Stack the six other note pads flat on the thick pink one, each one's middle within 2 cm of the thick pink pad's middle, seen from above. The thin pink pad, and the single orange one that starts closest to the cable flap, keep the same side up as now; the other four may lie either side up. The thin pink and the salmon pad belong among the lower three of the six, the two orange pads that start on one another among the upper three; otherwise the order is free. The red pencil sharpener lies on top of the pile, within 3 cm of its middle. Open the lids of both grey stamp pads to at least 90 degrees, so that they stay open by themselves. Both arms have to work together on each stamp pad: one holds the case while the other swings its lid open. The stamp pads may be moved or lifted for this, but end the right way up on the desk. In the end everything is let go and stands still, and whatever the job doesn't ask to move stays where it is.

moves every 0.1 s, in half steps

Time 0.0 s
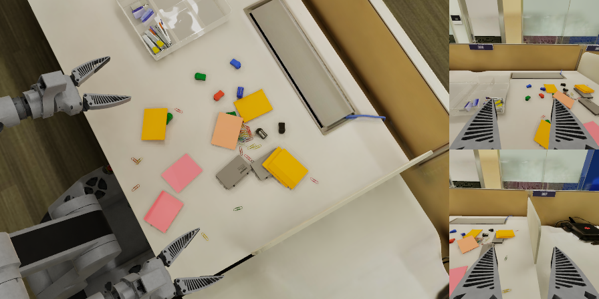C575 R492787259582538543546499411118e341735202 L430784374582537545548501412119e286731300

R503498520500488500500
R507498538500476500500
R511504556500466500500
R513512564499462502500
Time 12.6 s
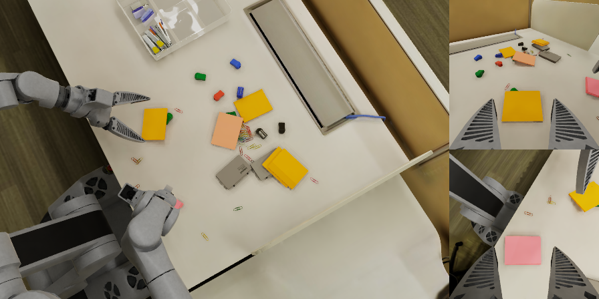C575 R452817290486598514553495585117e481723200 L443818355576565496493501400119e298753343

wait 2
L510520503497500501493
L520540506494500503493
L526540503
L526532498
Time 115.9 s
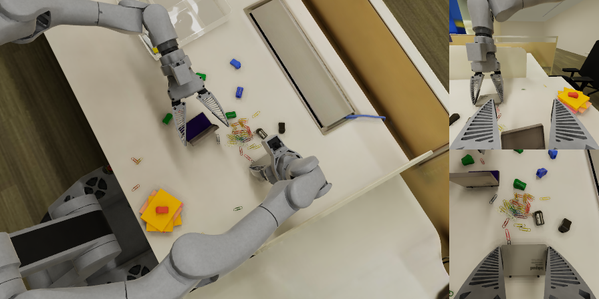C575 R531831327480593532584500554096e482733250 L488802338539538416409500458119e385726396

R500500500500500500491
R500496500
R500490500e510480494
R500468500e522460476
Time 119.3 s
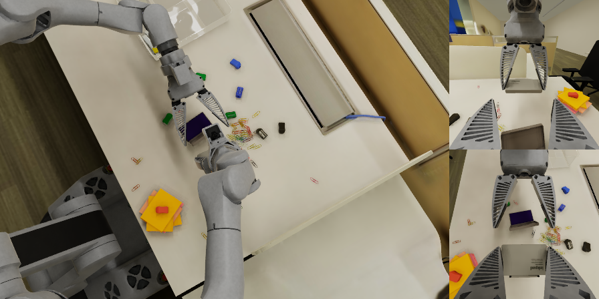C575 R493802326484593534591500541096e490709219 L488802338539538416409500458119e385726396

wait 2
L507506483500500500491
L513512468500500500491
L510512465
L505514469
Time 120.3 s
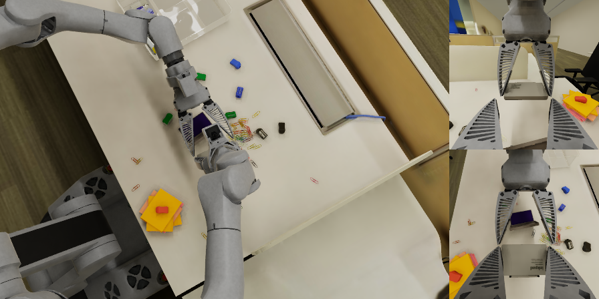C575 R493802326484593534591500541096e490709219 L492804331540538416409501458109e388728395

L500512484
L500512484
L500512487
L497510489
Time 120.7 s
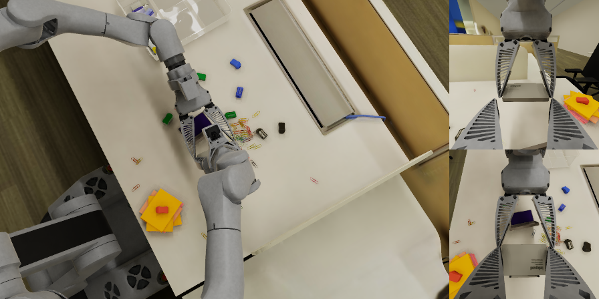C575 R493802326484593534591500541096e490709219 L493805329540538416409501458109e389728394

L497510489
L497510489
L497508489
L498508492
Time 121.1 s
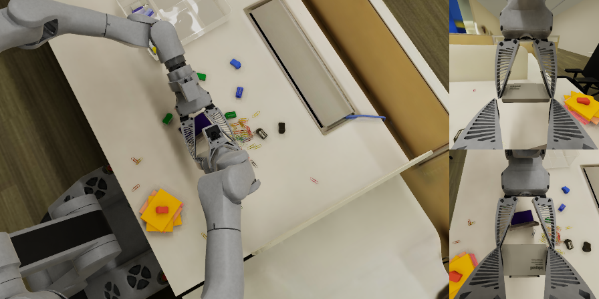C575 R493802326484593534591500541096e490709219 L493805328540538416409501458109e389729394

L497508494
L496508495
L495508497
L495508497
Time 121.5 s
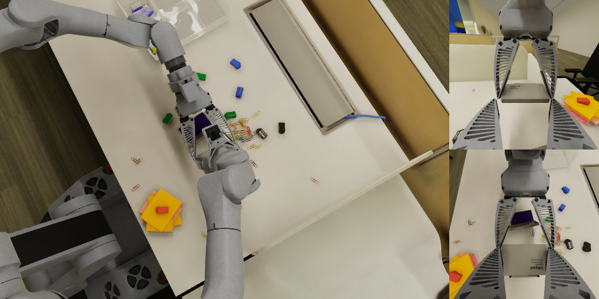C575 R493802326484593534591500541096e490709219 L493805328539538416409501458109e389729394

L496506495
L496504498
hold
hold
hold
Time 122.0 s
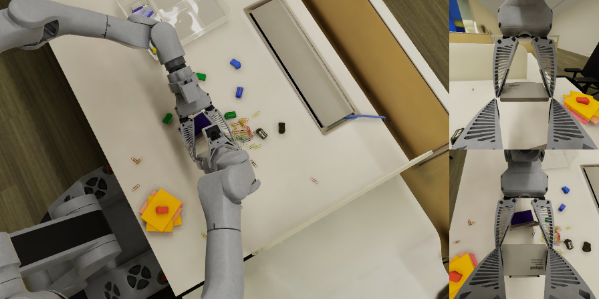C575 R493802326484593534591500541096e490709219 L493806327539538416409500458109e389729394

L500500500500498500475
L500500500500498500475
L502500501500500500484
L502500501500500500484
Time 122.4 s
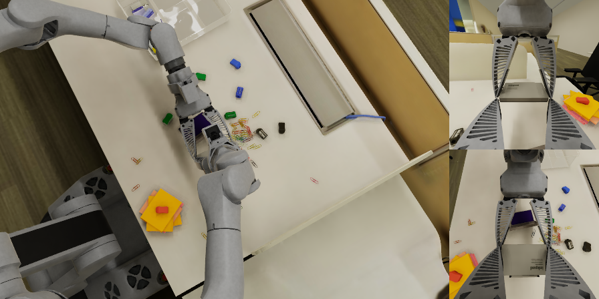C575 R493802326484593534591500541096e490709219 L493806327539538416409500458101e389729394

L502498501500500500484
hold
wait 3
R500498500505502503490
R500494500511502506490
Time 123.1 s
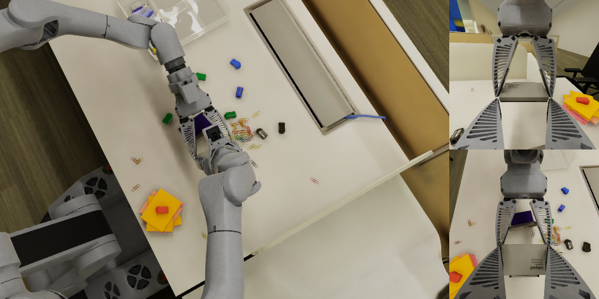C575 R493802326483592536591500541095e489710217 L493806327539538416409500458101e389729394

R500492500519500510490
R500490500527500512490
R501490498529500513490
R499490497529500513490
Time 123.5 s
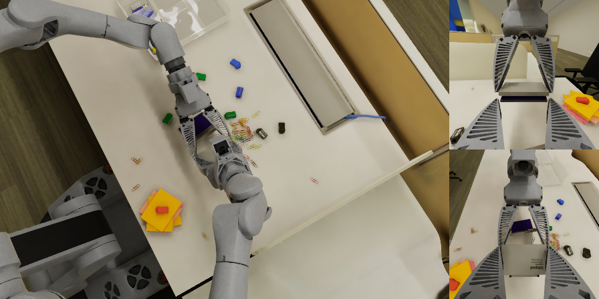C575 R494799326476582552591501541095e486714206 L493806327539538416409500458101e389729394

R500490496529500513490
R500490496529500513490
R500490496527500512490
R500490496527500512490
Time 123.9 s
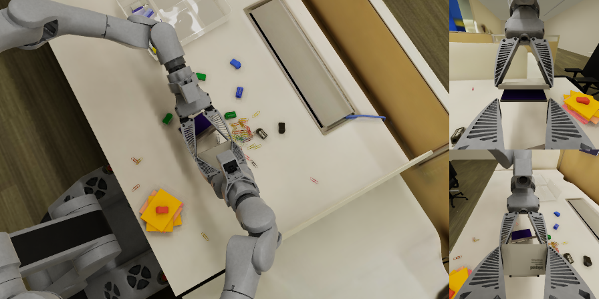C575 R494797326470568566591501541095e480719196 L493806327539538416409500458101e389729394

R499490493529500513490
R499490493529500513490
R498494495524500511490
R497496496518498509490e485532494
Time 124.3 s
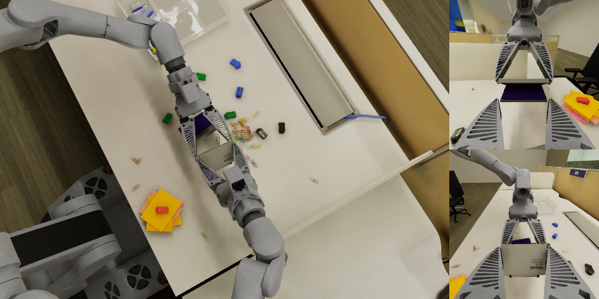C575 R495795325465553577591501541095e476724192 L493806327539538416409500458101e389729394

R498498499511498506490e492522498
R496506500
R496506500
R496506500
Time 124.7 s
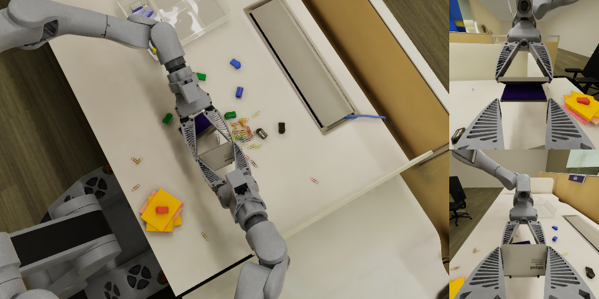C575 R495794325464550579591501542095e476727192 L493806327539538416409500458100e389729394

R496504500
R496504500
hold
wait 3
R498500499500500500525
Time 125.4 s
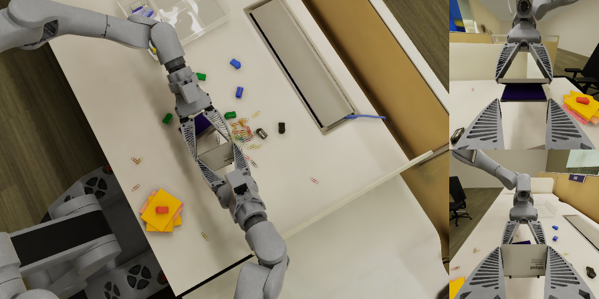C575 R494795325463550579591501542098e476727192 L493806327539538416409500458100e389729394

R498500499500500500525
R501498498500500500518
hold
R502500501489500494500
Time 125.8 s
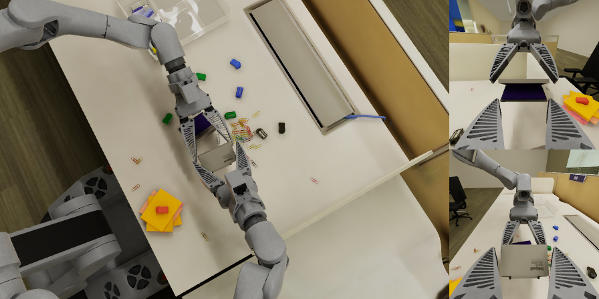C575 R494795325463551578591502542117e476726193 L493806327539538416409500458100e389729394

R501504503478500490500
R501502507468500483500
R501502510465500481500
R501498512463498480500
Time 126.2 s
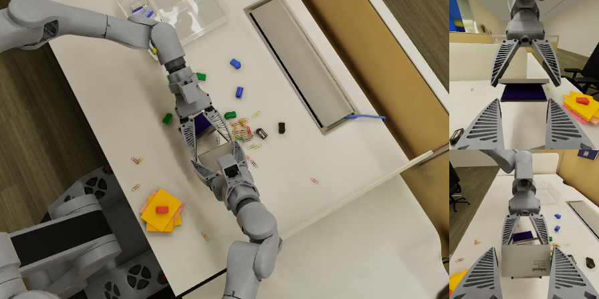C575 R493797325469569565591503541117e480720197 L493806327539538416409500458100e389729394

R501500510463498480500
R501500512464498478500
R501502512464498478500
R501502512476498485500
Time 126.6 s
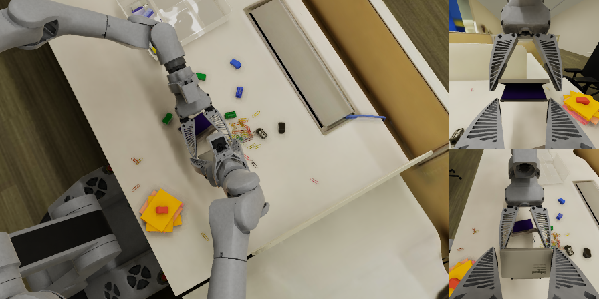C575 R492799327478586546591501541117e487714209 L493806327539538416409500458100e389729394

R498502512488498493500e512498541
R499502506e504508518
R502504501
R505502498498500499494
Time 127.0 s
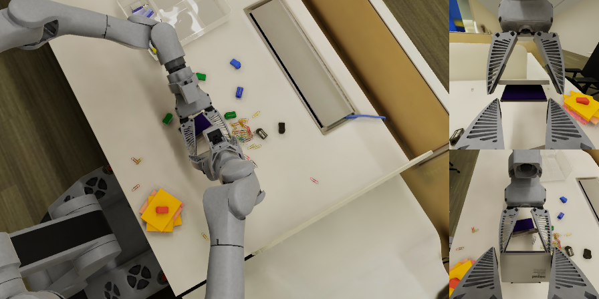C575 R492799328479588543591501542117e488714214 L493806327539538416409500458100e389729394

R505500498498500499494
R505500498499500497488
R502500496500500500488
R501500498500500500488
